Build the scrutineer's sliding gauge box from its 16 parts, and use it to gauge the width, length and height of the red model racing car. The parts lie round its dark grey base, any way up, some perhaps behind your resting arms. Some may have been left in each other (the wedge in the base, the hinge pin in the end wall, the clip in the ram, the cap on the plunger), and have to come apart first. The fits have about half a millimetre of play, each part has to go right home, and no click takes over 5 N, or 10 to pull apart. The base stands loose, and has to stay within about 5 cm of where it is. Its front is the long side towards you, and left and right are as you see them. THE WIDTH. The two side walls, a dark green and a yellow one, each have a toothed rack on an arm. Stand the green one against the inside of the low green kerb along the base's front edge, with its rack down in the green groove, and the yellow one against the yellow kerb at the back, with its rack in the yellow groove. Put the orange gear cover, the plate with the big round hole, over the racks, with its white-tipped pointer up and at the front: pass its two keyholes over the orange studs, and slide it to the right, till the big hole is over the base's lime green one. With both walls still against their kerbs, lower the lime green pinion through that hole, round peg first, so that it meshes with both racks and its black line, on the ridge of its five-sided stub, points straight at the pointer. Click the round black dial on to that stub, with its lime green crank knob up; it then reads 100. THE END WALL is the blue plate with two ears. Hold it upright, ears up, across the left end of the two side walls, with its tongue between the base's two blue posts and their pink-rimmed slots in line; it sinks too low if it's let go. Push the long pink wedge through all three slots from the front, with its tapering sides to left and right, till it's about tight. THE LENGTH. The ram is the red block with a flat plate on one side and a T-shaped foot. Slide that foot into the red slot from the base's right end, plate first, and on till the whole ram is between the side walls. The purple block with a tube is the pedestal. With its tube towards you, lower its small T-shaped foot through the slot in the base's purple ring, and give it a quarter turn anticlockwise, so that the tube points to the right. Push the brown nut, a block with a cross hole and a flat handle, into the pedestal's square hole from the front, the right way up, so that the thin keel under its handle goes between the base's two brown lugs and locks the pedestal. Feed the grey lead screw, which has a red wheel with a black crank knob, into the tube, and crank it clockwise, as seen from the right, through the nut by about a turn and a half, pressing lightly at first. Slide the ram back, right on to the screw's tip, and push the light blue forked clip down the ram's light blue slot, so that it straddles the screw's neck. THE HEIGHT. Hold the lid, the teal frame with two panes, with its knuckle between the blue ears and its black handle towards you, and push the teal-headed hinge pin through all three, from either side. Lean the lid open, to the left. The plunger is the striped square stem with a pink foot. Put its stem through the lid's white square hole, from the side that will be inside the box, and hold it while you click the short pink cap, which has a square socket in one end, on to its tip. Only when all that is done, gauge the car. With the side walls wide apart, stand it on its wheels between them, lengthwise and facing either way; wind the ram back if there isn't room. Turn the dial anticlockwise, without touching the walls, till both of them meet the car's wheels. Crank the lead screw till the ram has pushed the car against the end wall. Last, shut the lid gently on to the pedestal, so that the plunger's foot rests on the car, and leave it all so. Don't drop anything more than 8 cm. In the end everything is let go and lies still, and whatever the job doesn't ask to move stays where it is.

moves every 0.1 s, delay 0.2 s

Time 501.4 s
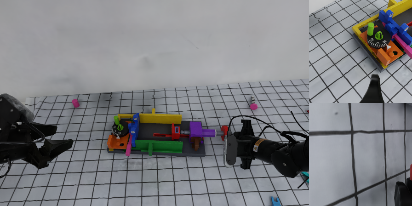C547 R557639338477568569504430571014 L441593312550561561579497439059

hold
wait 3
R500499501501500500518
R500499501501500500518
R500499501501500500513
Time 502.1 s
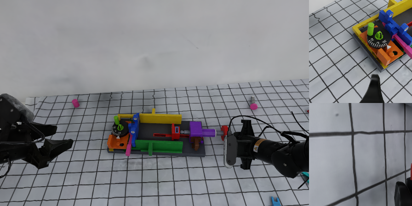C547 R557638338477568570504429570022 L441593312550561561579497439059

hold
R501503499
R501503499
R502500497
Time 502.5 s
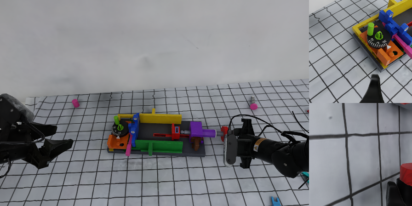C547 R557637339477567570505428570029 L441593312550561561579497439059

R503498494
R506492487
R507486480
R507486479
R508490480497500499500
R507497486496501498500
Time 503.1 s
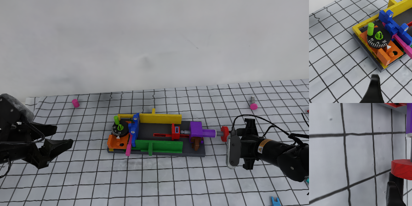C547 R557632335476565572505427568029 L441593312550561561579497439059

R506502491496501498500
R505505494497501499500
R504505495
R503505496
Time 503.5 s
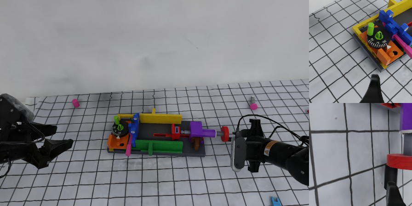C547 R558630332476566571504428569029 L441593312550561561579497439059

R503504497
R503503497
R503503498
R502502499
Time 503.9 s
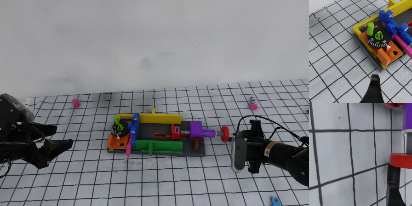C547 R558631332477567571504428569029 L441593312550561561579497439059

hold
hold
hold
hold
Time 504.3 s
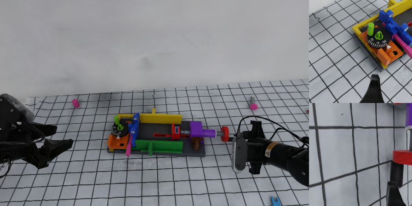C547 R559631331477568570505429570029 L441593312550561561579497439059

R502501499498502501500
R503501497496504502500
R507502495492509505500
R509502493490514508500
R511503492488517509500
R511502492488518509500
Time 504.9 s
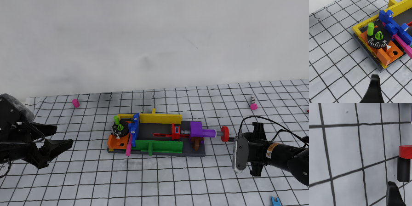C547 R561633329480572566514435575029 L441593312550561561579497439059

R512501491488519510500
R511500490488520510500
R511500489488520509500
R510499489488520509500
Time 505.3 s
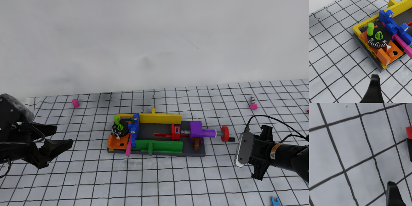C547 R565634325486580559536449578029 L441593312550561561579497439059

R509499488488520508505
R508498487488520509505
R507498486488519509500
R506497485489519509500
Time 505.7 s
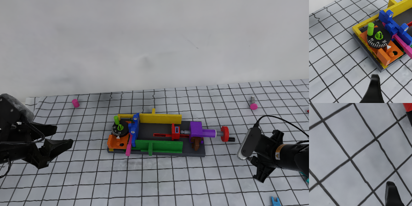C547 R569635320493587548561465572034 L441593312550561561579497439059

R507497485489520508500
R507496485489521507500
R506495484489522507500
R506495483490522506500
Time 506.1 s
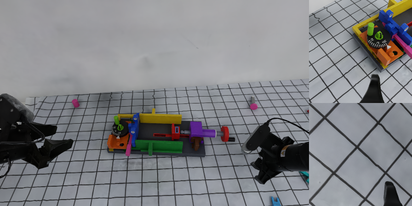C547 R572634314496592538578479559034 L441593312550561561579497439059

R506494482490522505500
R506494482490522505500
R505493482490522504500
R505493481490522504500
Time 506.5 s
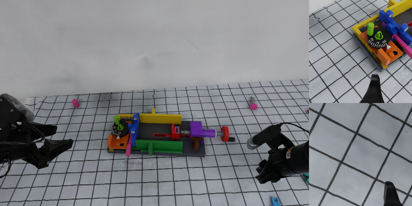C547 R574633307499596527591490540034 L441593312550561561579497439059

R504492480489522504500
R503492479489522504500
R502491478490522504500
R501491479491521504500
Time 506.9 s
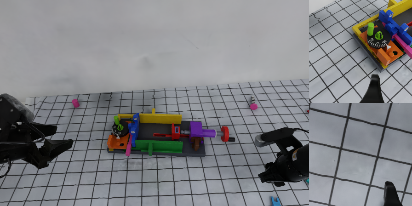C547 R576631300501599516598496517034 L441593312550561561579497439059

R500493485493516503500
R499493488494513502500
R499494490495511502500
R499494491495510502500
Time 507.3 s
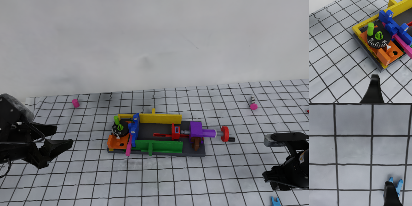C547 R577629295502600508600498500034 L441593312550561561579497439059

R498494492496509502500
R498495493496508502500
R498495493497508502500
R498495493497508502500
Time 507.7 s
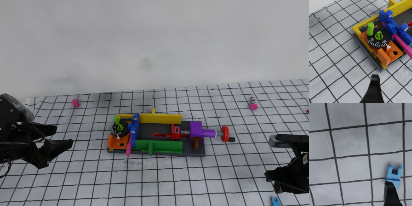C547 R577628291502600503599499489034 L441593312550561561579497439059

R498495495497506501500
R498496498498503501500
R497497500
R497498501
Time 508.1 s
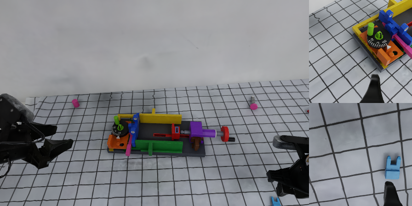C547 R577627290502600500599498483034 L441593312550561561579497439059

R497498501
R497498501
R498498501
R498499501
hold
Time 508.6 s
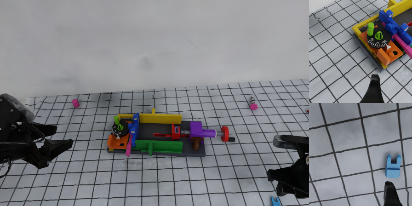C547 R577626290501600500599499483034 L441593312550561561579497439059

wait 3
R500505500
R500509500
R500520500500501500500
R501530499
R501536500500502500500
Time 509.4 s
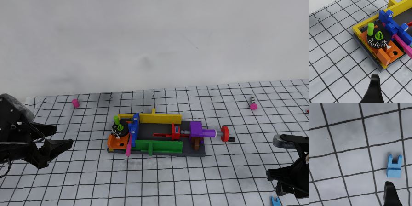C547 R577628290501600499598499483034 L441593312550561561579497439059

R500538501501502500500
R500527501
R500522501
R501520501
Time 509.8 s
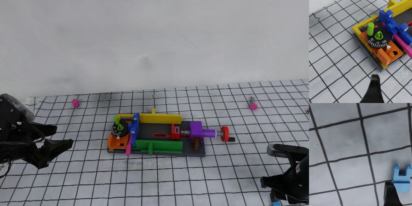C547 R577639289501600499598499481034 L441593312550561561579497439059

R501517500
R501513499
R501508499
R501506499
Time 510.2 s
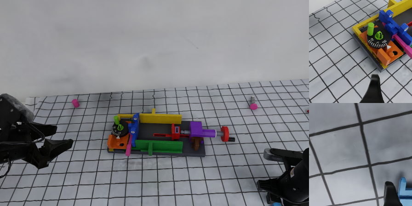C547 R577643290501600499598499481034 L441593312550561561579497439059

R501504498
R501504498
R501504498500501500466
R501504498500501500466
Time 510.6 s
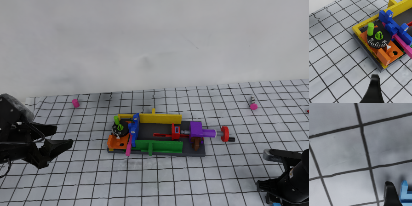C547 R577643290501600500598499481034 L441593312550561561579497439059

R501503499500501500480
R500503499500501500483
R500503499500501500483
R501502499500501500483
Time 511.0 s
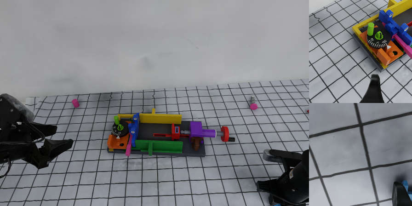C547 R577643290501600500598499481018 L441593312550561561579497439059

R501497499
R501492498
R501483498
R500474498
R500478499
R500486500
R500493500
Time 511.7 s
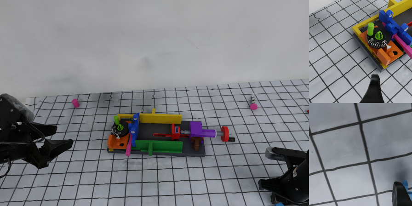C547 R577638289500600500598500480018 L441593312550561561579497439059

R500494500
R500494501
R500494501
R500496501
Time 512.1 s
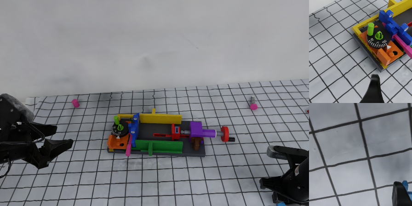C547 R577638289501600500598499480018 L441593312550561561579497439059

R500498501
hold
hold
hold
